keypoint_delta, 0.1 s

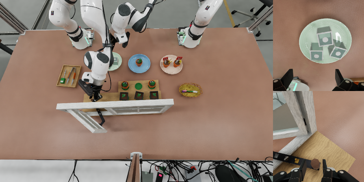R -333 810 226, -41 80 -44, -71 2 70, 37. L -218 762 640, -41 91 6, -16 -1 -99, 86. Camera 935, -2 94 33, 100 2 0

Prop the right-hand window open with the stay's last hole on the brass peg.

R514469521506502499500502505 L500500500500500500500500500
